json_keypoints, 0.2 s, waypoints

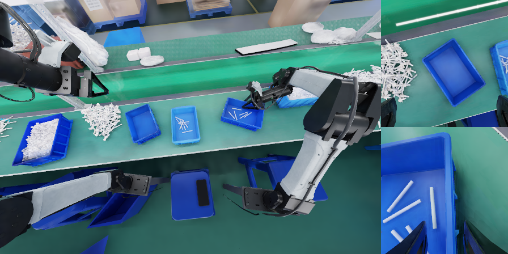R 454 -247 38, 3 69 -72, 94 -26 -22, 38. L 274 347 310, 46 -3 -89, -2 -100 2, 97. Camera 57 -7 562, 41 9 -91, 10 -99 -5
{"right": {"points": [450.7, -330.0, 123.9, 427.0, -239.1, 43.8, 481.6, -254.4, 31.3]}, "left": {"points": [218.5, 350.7, 416.6, 272.6, 288.6, 311.3, 274.7, 406.0, 308.8]}}

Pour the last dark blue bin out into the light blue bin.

{"right": {"points": [452.7, -329.4, 119.1, 435.9, -240.1, 36.4, 485.6, -254.5, 27.5]}, "left": {"points": [218.4, 350.6, 416.4, 272.5, 288.1, 311.2, 274.8, 406.3, 308.7]}}
